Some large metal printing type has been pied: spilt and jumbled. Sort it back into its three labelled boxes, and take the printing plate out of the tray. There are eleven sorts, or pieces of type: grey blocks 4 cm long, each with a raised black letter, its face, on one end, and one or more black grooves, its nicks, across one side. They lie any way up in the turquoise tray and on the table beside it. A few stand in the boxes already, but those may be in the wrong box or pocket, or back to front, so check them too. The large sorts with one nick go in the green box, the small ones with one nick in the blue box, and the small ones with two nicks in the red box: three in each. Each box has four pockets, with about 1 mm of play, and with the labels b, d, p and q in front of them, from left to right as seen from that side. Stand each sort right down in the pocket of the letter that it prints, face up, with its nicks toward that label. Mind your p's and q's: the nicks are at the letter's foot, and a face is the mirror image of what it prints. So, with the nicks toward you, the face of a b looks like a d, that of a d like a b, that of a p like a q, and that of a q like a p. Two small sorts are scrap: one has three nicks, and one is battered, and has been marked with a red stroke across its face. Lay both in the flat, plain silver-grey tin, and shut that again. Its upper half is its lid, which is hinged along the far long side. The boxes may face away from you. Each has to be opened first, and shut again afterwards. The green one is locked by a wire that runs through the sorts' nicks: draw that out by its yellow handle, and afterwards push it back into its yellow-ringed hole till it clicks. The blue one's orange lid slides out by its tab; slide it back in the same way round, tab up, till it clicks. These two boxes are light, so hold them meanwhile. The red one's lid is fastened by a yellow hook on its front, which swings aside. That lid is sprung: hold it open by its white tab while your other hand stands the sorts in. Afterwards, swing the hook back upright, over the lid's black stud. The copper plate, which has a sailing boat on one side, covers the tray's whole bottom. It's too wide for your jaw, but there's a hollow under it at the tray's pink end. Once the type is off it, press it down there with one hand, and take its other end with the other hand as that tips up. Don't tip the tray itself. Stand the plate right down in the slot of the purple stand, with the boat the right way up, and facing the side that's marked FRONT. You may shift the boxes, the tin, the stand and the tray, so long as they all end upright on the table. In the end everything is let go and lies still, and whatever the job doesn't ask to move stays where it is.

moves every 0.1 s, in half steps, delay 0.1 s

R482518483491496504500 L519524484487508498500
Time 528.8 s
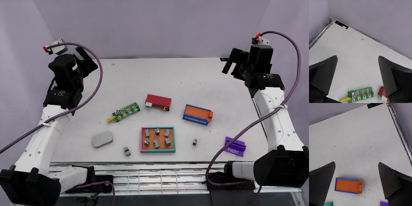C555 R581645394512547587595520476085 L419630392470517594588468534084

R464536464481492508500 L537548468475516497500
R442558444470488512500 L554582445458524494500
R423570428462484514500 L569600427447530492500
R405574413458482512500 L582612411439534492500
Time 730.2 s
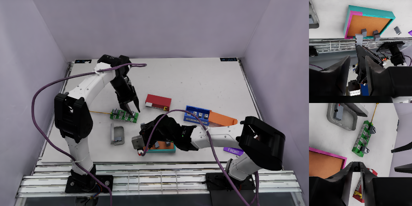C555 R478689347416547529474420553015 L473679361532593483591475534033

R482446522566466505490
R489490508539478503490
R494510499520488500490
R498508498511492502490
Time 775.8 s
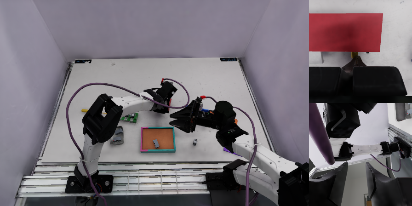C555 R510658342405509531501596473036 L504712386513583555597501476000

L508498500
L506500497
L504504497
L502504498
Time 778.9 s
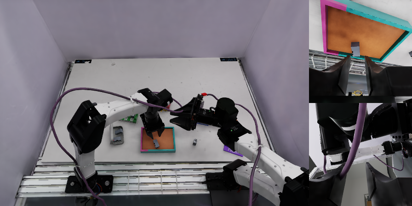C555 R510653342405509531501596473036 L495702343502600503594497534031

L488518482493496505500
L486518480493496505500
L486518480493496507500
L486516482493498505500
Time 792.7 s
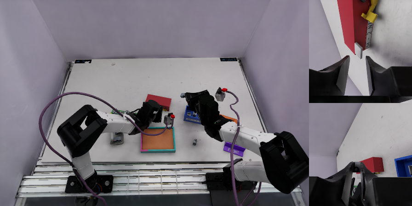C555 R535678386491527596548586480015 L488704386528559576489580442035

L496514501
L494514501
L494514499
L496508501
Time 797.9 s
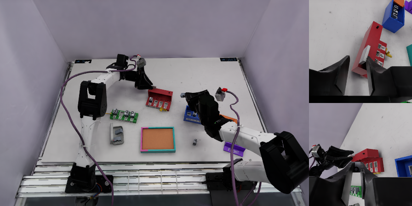C555 R535678386491527596548586480015 L492699416597524497505465406035

L506484489486512489500
L505482495489510488500
L506482497491510487500
L504480489491508487500
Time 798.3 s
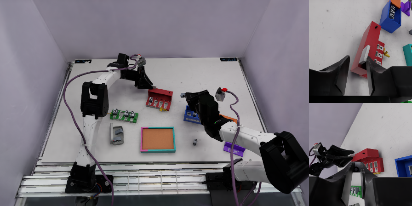C555 R535678386491527596548586480015 L492699417597523494503461408035

L504480487494508489500
L503478485494508489500
L503478485494508489500
L504478487494508489500
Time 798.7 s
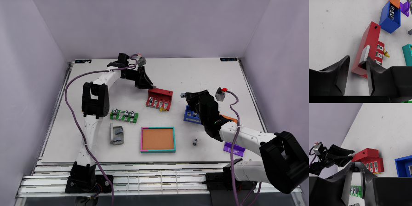C555 R535678386491527596548586480015 L492699417597522493502460408035

L503478485494506489500
L504480487496506491500
L502480489498504492500
L502484491499504494500
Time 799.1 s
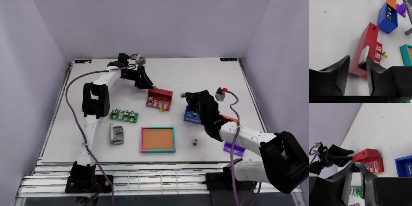C555 R535678386491527596548586480015 L492698416598520491500459409035

L501488496
L502490498
L500494502
L501496504
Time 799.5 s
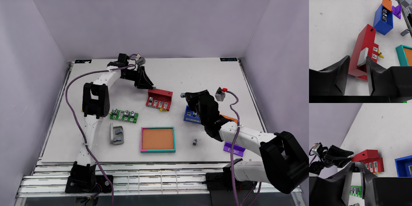C555 R535678386491527596548586480015 L492697415598517489497457410035

L501496504
L501496504
hold
hold
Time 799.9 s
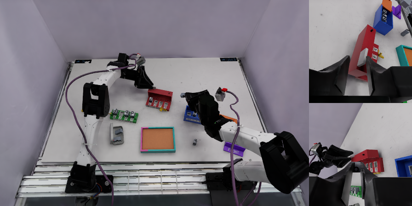C555 R535678386491527596548586480015 L492697415598517489497458409035

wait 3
R496486499501496494490
R491470496502494487490
R472482501505484464490
R454488507509476443490
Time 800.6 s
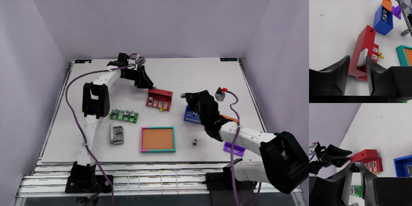C555 R535678386491528596550584480015 L492696415598517489497458409035

R412510509515460420490
R383538509517450399490
R365556508521442390490
R360556511527438389490
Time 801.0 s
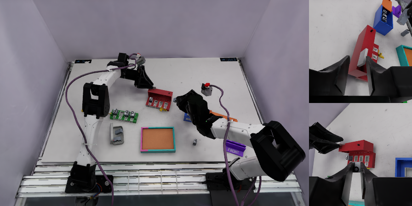C555 R522686385481532593579561495015 L492696415598517489497458409035

R370542515532444402490
R379532516532448414490
R409512516529462439490
R434498515524474457490
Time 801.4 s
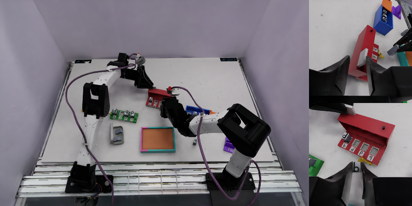C555 R502700384469538587595517527015 L492696415598517489497458409035

R462482516520486476490
R477472517516494489490
R485470515511498496490
R484470513510500500490
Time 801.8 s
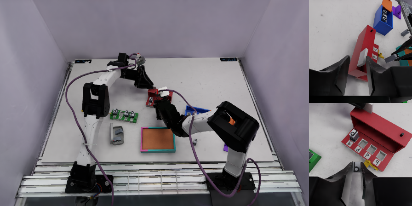C555 R498702384466538586593501536015 L492696415598517489497458409035

R484472513509502502490
R484472511509502502490
R485476509507502503490
R491486504
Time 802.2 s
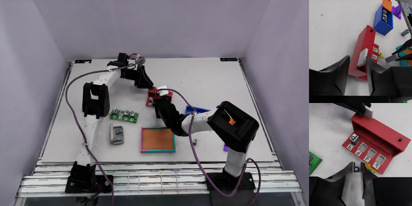C555 R496699386466535587593501536015 L492696416598517489497458409035

hold
hold
hold
hold
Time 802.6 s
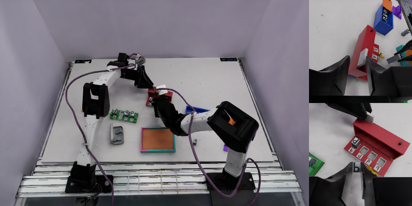C555 R496698386466534588593500536015 L492696416598517489497458409035

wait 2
R507488497495500497490
R513476493493502495490
R537470479487510494490
R561462466483516495490
R603474445479528498490
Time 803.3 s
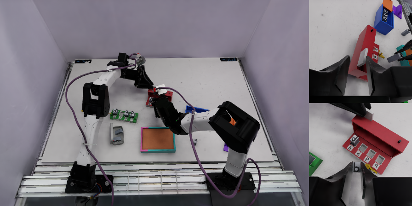C555 R497698385469538587594498535015 L492697416598518489497459409035

R637498430473538497490
R656532412469540496490
R661556405466540492490
R635566419470534494490
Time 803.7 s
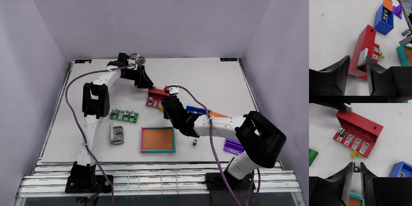C555 R511692377478544587597503523015 L492697416598518489497459409035

R614568437476528494490
R583576457480522494490
R565582469484516491490
R547560479488512492490
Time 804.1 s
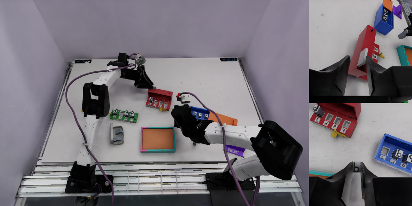C555 R523699368487552584599503513015 L492697416598518489497459409035

R536544487493510493490
R529528492495510497490
R527522495496508499490
R529522492495508497490
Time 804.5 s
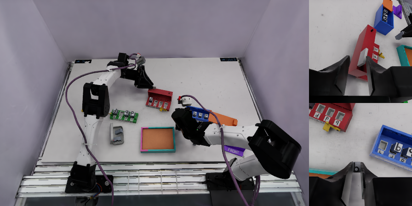C555 R525702367490554583599501512015 L492697416598518489497459409035

R529522492495508497490
R525520493495506497490
R518512497
R510504498
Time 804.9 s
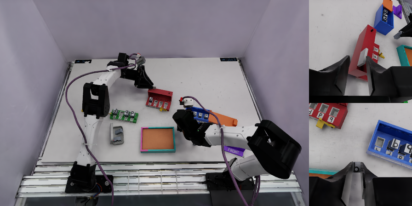C555 R528705366492556583600501509015 L492697416598518489497459409035

hold
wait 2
R498506500502500500490
R496514503502500502490
R498524500
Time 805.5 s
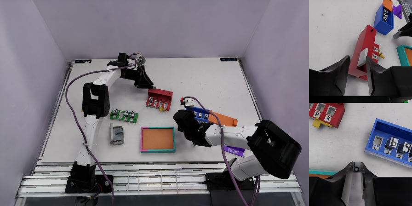C555 R529706366493556582600500508015 L492697416598518489497459409035

R496530501500500500490
R494522501
R491510506
R491500506
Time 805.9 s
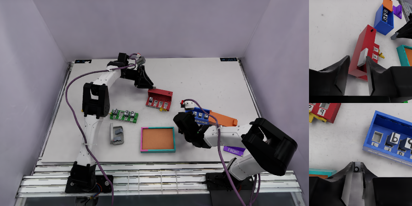C555 R530710365494557582600499508015 L492697416598518489498459409035

R491498504
R493500503502500502515
R493500503502500502515
R494500503502500502514
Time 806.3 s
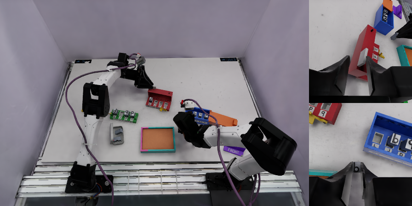C555 R529709366494556582600500507021 L492697416598518489498459409035

R496502501
hold
hold
hold
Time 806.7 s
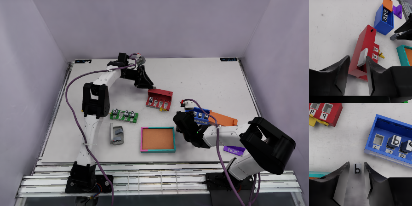C555 R529709367494555583600501507029 L492697416598518489498459409035

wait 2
R502504498498498498500
R503504495
R500492498
R496482501500498500500
R498478500
R500476498498498498500
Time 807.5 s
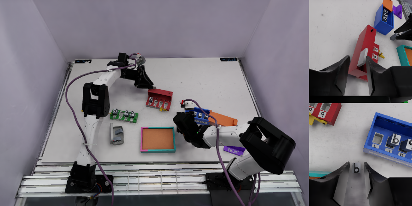C555 R529710366495556583600500507029 L492697416598518489498459409035

R502474498
R502472498497498496500
R507468493493502495500
R512464487489504494500
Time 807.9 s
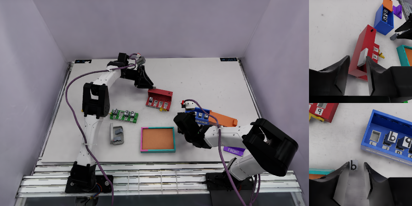C555 R531710365496558581600498507029 L492697416598518489498459409035

R516446468482512500500
R520432447474518505500
R537438417459534508500
R552452392447544510500
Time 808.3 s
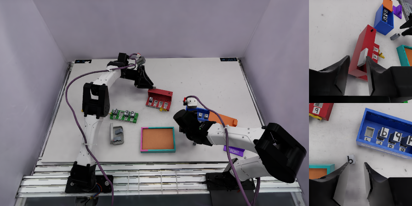C555 R533703362500563577600499501029 L492697416598518489498458409035

R562472388441552512500
R566484389441552512500
R556514403451542508500
R547538417458530502500
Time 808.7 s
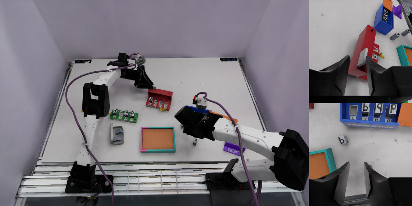C555 R538698350511578561598503479029 L492697416598518489498458409035

R533542441472520501500
R526540456480512500500
R519526470485506499500
R510512480490504500500
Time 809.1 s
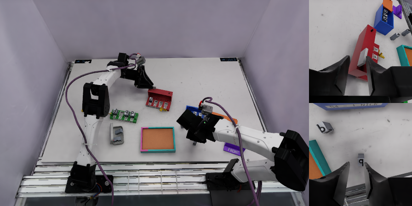C555 R542703343515584551595501469029 L492697416598518489498458409035

R508506486490502500500
R508504486492502500500
R508504486492500500500
R508504486492500500500
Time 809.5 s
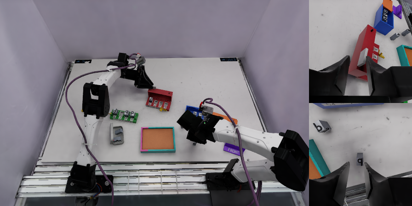C555 R543704343516585551595501468029 L492697416598518489498458409035

R508504488492500500500
R508502490493500497500
R508502490
R505500493
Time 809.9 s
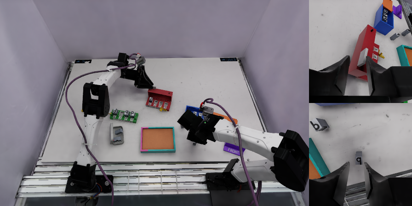C555 R543704342516586548595501468029 L492697416598518489498458409035

hold
hold
hold
R498498502
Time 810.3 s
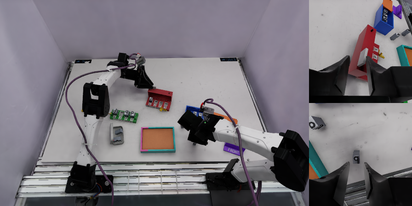C555 R544705341517587547595499468029 L492697416598518489498458409035

R498498502
R498498502
R498498502
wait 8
R493506507503500504500
R490514510505500505500
R491528508
R494538503502498502500
R500540500500498498500
R500536500
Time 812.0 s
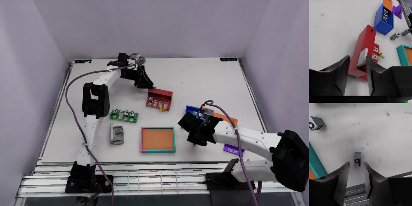C555 R543708341515586548595502468029 L492697416598518489498458409035

R500528502
R500518502
R500512502
R500510500
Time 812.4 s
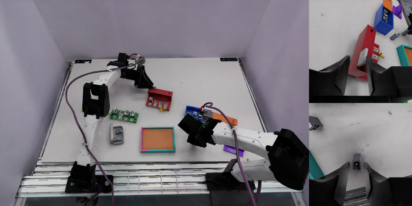C555 R543710341515586549595502468029 L492697416598518489498458409035

R502510500
R504510499
R504510499497500496471
R504506499497500496471
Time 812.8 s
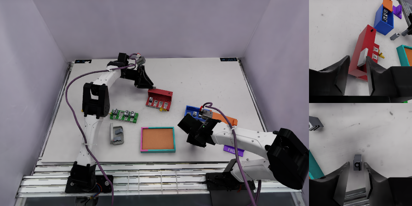C555 R543711341515586548595502468024 L492697416598518489498458409035

R500502500498500498481
R500502500498500498486
R500502500498500498486
R500502498498500498486
R505504493495500495490
R512504487493500493490
R510482490495500493490
R509460492495500493490
R486432513495498495490
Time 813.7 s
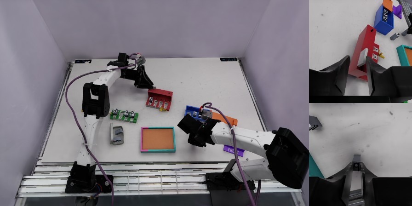C555 R544711341516587547595500469015 L492697416598518489498458409035

R459404541
R424400580501496504490
R406412602
R402438615498496498490
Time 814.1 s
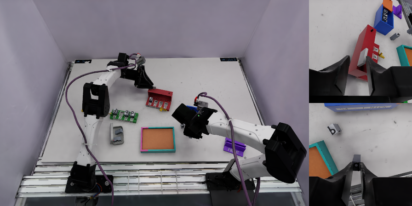C555 R536700349515586548595500470015 L492697416598518489498458409035

R396454622
R396470626496494501490
R397480632496494503490
R403498637499494504490
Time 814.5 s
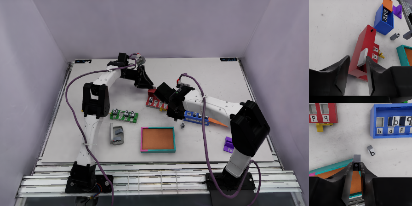C555 R519695369516586548596498471015 L492697416598518489498458409035

R403512639501494504490
R424526623501494504490
R446532608499496504490
R480526573
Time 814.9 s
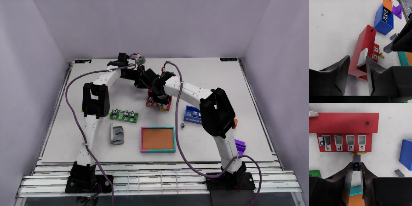C555 R504701391515586549596499473015 L492697416598518489498458409035

R498514553
R503496528
R493482518503500507490
R486480513503500507490
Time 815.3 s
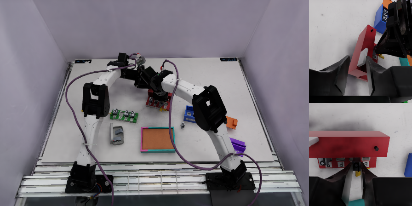C555 R505707398516587547596496473015 L492697416598518489498458409035

R484480511503500507490
R484480511503500507490
R486480511503500507490
R487480509503500507490
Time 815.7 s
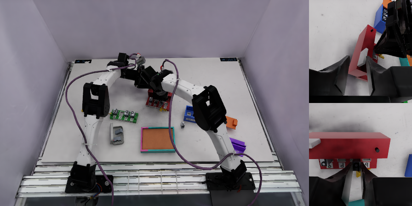C555 R504706398516587548596497473015 L492697416598518489498458409035

R493488503
R496492501
R498494500
R500494502
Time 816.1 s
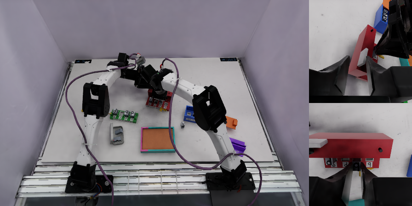C555 R503705399514587548596499474015 L492697416598518489498458409035

R500494502
R500494502
R500494502
R500494502
R500494502
R500494502
R500494502
R500494502
R500496502
R500496500
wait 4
R502502500
R502510500
R502514500
R504514499
R506514497
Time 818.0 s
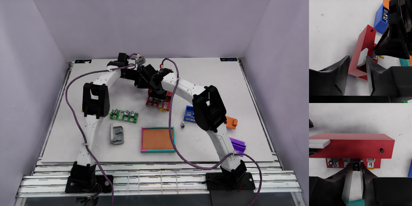C555 R502705400513586549596501474015 L492697416598518489498458409035

R507514495
R507512495
R507512495
R507512495
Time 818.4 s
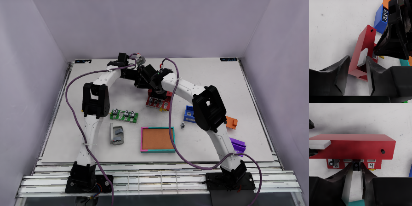C555 R502705400512586549596501474015 L492697416598518489498458409035

R507510495
R506506497
hold
hold
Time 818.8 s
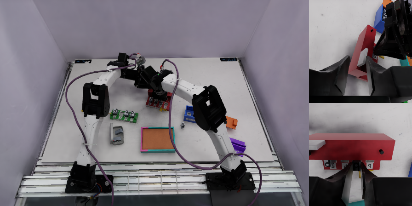C555 R503707399513587548596500474015 L492697416598518489498458409035

R498494500
R498494500
R500494500
R500494500
R500496500
hold
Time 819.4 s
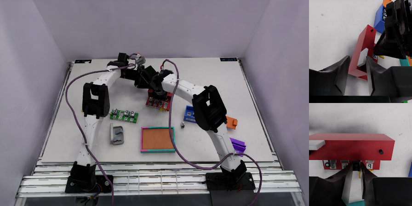C555 R503706399513587548596500473015 L492697416598518489498458409035

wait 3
R500504498
R500506498
R501510496
R501512496
R501514494
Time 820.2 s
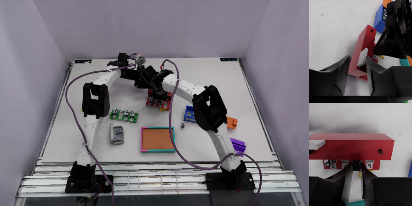C555 R503707399513587548596500473015 L492697416598518489498458409035

R499512494
R500514492
R502518491
R500522492
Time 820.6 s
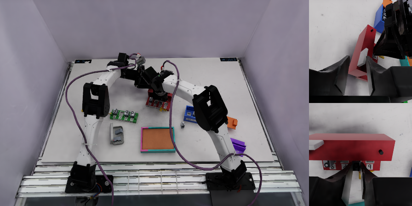C555 R503707399512586549596501473015 L492697416598518489498458409035

R501522494
R501520496
R500520500
R500520500
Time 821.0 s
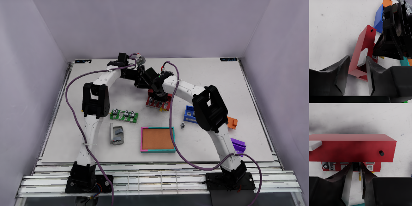C555 R503709399512586550596502473015 L492697416598518489498458409035

R498520500
R498520500
R498520500
R498518500
R498518500
R498518500
R500518500
R498516500
R498512500
R500504500
hold
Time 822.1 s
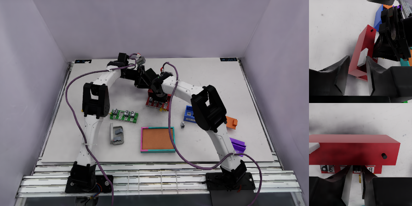C555 R503710399513586549596501473015 L492697416598518489498458409035

hold
R500502500498500500515
R500502500498500500515
R500502498498500500514
hold
